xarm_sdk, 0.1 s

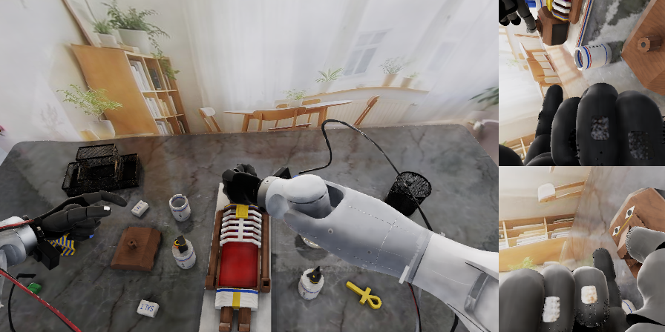R 562 -3 124, 65 -10 -75, -32 -94 -15, 23, tips -12 -135 215, 0 -157 197, -6 -114 116, 1 -118 100, 4 -112 83. L 434 272 172, 9 -99 7, 72 1 -69, 59, tips -36 130 201, -24 202 194, -14 134 98, -5 130 90, 3 129 80. Camera 98 -12 714, 66 -1 -75, -1 -100 0
right.set_servo_cartesian([562.4, -2.9, 123.5, -168.6, -40.1, -26.0])
right.set_gripper_position(205)
right.move_thumb(-12.3, -135.0, 214.5)
right.move_index(-0.5, -157.0, 196.9)
right.move_middle(-5.7, -114.2, 116.1)
right.move_ring(1.1, -117.6, 99.7)
right.move_little(3.9, -112.4, 82.8)
left.set_servo_cartesian([433.8, 271.8, 171.9, -84.0, 45.9, -170.7])
left.set_gripper_position(542)
left.move_thumb(-35.6, 129.8, 201.3)
left.move_index(-24.0, 201.5, 194.3)
left.move_middle(-13.6, 134.3, 98.1)
left.move_ring(-4.9, 129.9, 90.4)
left.move_little(3.1, 128.6, 80.3)

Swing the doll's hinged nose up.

right.set_servo_cartesian([564.2, -2.8, 115.6, -168.6, -39.8, -26.0])
right.set_gripper_position(193)
right.move_middle(-5.8, -114.2, 115.9)
left.set_servo_cartesian([433.8, 271.7, 172.0, -83.9, 45.9, -170.7])
left.set_gripper_position(556)
left.move_thumb(-35.3, 129.8, 201.3)
left.move_index(-23.8, 201.4, 194.3)
left.move_middle(-13.5, 134.3, 98.2)
